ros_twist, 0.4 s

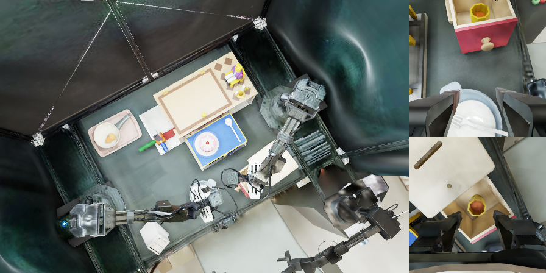R -206 -174 125, -1 0 -100, -86 50 1, 53. L -185 3 134, -5 -61 -79, -100 9 0, 41. Camera -109 9 1459, 12 -7 -99, -48 -88 0

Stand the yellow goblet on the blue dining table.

right_twist: {linear: {x: 0.000, y: 0.001, z: -0.061}, angular: {x: 0.00, y: 0.00, z: 0.00}}
right_gripper: {position: 0.052}
left_twist: {linear: {x: 0.000, y: 0.001, z: -0.001}, angular: {x: 0.00, y: 0.00, z: 0.00}}
left_gripper: {position: 0.042}
